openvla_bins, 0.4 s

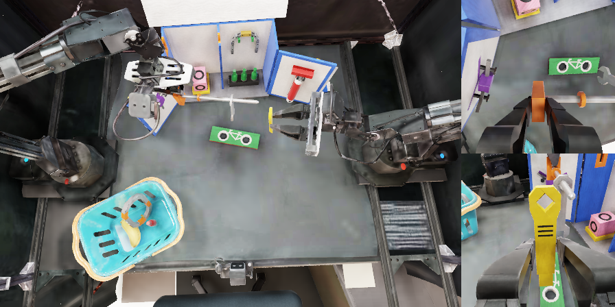R 108 -79 627, -97 -11 20, 16 -95 27, 19. L -133 -152 642, 17 28 94, 97 12 -21, 14. Camera 814, -1 -25 -97

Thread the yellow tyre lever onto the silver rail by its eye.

128 127 128 128 128 128 28 128 128 128 128 128 128 0
